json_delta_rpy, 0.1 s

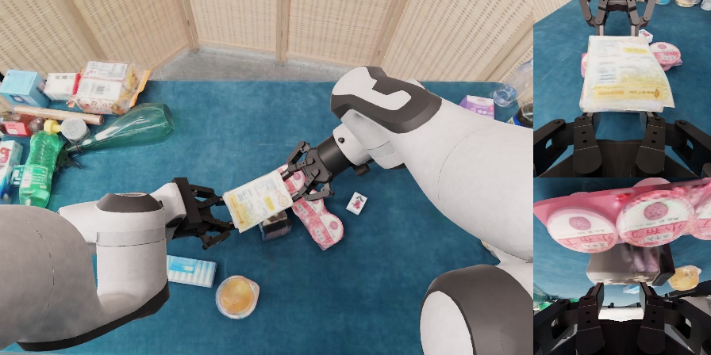R 523 -24 101, -37 69 -63, -88 -48 0, 41. L 450 96 103, 37 -67 -65, -88 -48 0, 45. Camera 229 -21 845, 39 6 -92, 11 -99 -2

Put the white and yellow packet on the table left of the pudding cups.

{"right": {"position": {"x": -0.5, "y": 12.9, "z": 2.8}, "rotation": {"roll": 0.0, "pitch": 0.2, "yaw": -0.8}}, "left": {"position": {"x": 0.8, "y": 13.2, "z": 0.0}, "rotation": {"roll": 0.0, "pitch": 0.1, "yaw": -0.8}}}
